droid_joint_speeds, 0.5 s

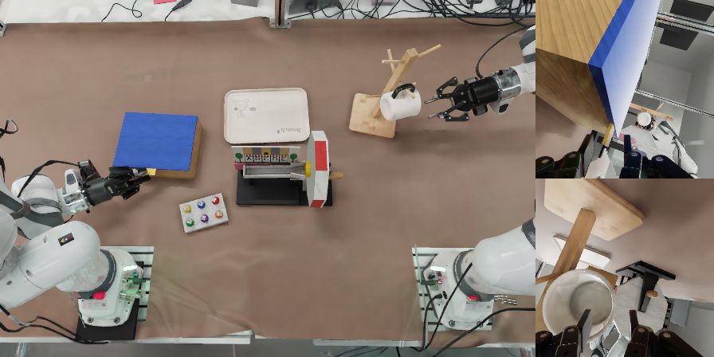R joints -4 28 -17 -115 59 84 9, 481 -464 175, -17 92 -35, -91 -29 -30, 40. L joints 33 21 4 -163 -82 100 78, 296 433 94, 43 -88 -18, 35 -2 94, 32. Camera -43 27 1046, 32 1 -95, 0 -100 -1

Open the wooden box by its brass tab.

[0.00, 0.00, 0.00, 0.00, 0.00, 0.00, 0.00, 0.54, -0.11, -0.56, -0.04, -0.11, 0.03, 0.11, -0.71, 0.62]
